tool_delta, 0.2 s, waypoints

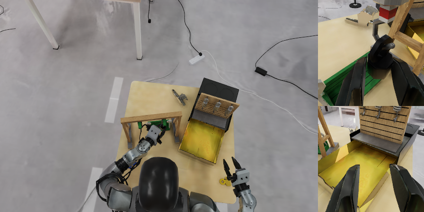R 331 910 152, -23 17 96, 97 0 24, 34. L 40 988 332, 58 30 76, 79 -2 -61, 28. Camera 1073, 2 91 42, 100 -2 0

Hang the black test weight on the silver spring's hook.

R500500500500500500501 L497500500500499500473
